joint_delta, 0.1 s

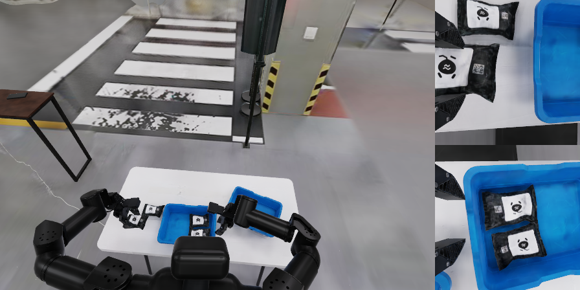R joints -65 -39 79 -114 -34 67 34, 400 -45 118, 3 34 -94, 100 -10 0, 58. L joints -70 78 -93 -86 17 1 -61, 395 421 108, 0 -31 -95, -100 -2 1, 64. Camera -104 -53 1293, 69 4 -72, 8 -100 3

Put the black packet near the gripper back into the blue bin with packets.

R500500500500500500500499 L496505503489499505499477
